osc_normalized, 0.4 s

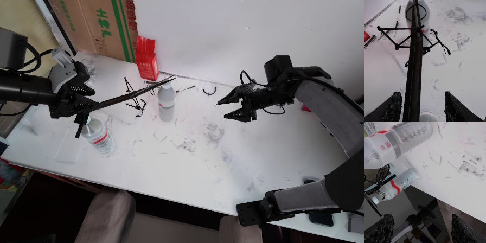R 313 -279 201, 16 78 -60, -54 -44 -72, 55. L 329 106 290, 25 -69 -68, -95 -32 -3, 42. Camera 23 -58 678, 47 -14 -87, -15 -99 7

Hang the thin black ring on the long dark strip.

[0.000, 0.000, 0.000, 0.000, 0.000, 0.000, -0.16, -0.076, 0.072, 0.049, -0.004, -0.003, -0.005, 0.10]
